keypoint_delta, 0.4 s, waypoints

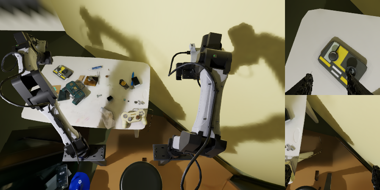R 215 550 417, -4 88 47, 100 3 2, 94. L -537 711 625, -11 83 54, 99 5 12, 42. Camera 862, 2 87 49, 100 -3 0

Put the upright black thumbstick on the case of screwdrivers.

R500500500 L500498501504501499495500498
